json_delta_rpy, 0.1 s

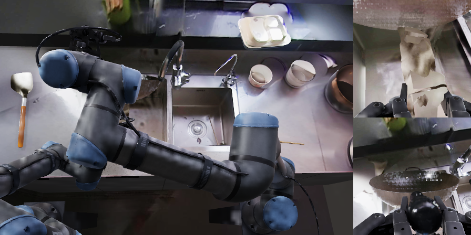R 447 159 677, 55 -9 -83, -16 -99 0, 36. L 387 132 325, 63 -19 -76, -15 -98 12, 40. Camera 0 0 1396, 36 -9 -93, -4 -100 8

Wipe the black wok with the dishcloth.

{"right": {"grip": 0.00}, "left": {"position": {"x": 1.0, "y": 5.6, "z": -0.1}, "rotation": {"roll": 1.6, "pitch": -0.5, "yaw": -0.1}, "grip": 0.02}}
